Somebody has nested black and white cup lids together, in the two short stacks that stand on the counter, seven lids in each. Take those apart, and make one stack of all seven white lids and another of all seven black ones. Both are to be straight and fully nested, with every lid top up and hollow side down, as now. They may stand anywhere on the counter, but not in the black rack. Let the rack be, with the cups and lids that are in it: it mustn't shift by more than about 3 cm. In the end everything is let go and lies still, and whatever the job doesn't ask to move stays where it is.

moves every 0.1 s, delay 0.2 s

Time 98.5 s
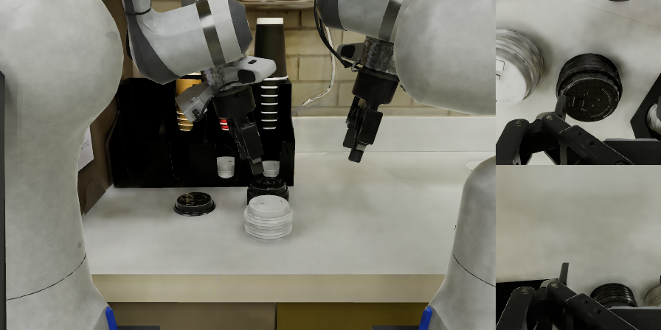C520 R548565438475597502490500400087e560425348 L500570437524597508474499597087e458427354

L452497483
L456498484
L459504484
L463508484
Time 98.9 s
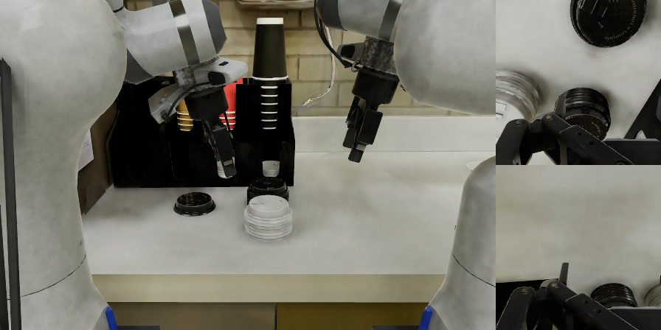C520 R548565438475597502490500401087e560425348 L488571436523597508475498597087e454426352

L471509484
L479514486
L487517489
L492519492
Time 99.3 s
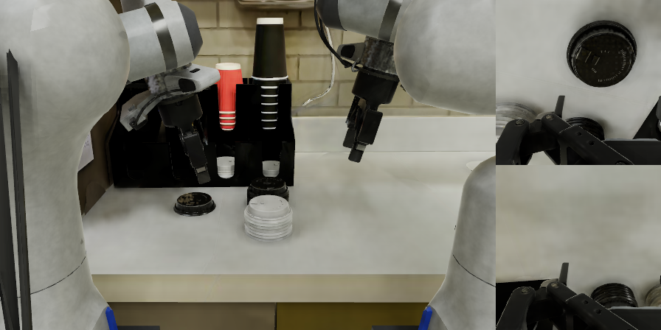C520 R548565438476597503490500401087e560425348 L475574434523597507475499597087e452426352

L493519494
L495517496
L497514498
L500512500
